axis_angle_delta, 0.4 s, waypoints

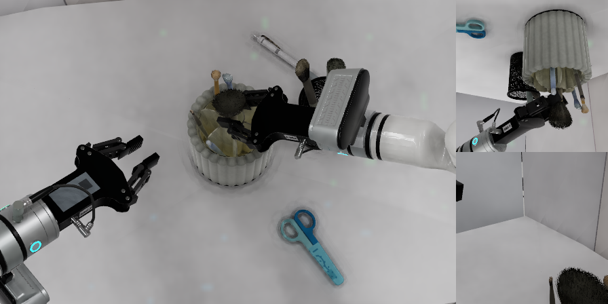R 444 -6 152, 44 78 -44, 87 -49 -2, 27. L 366 114 259, 52 -77 -37, 83 56 0, 18. Camera 96 49 1029, 32 -5 -95, -14 -99 0

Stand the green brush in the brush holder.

right position: -2.2 -5.4 2.1; rotation: -0.21 0.11 -0.97 3.2; gripper: 2.7
left position: 0.0 0.0 0.0; gripper: 1.8
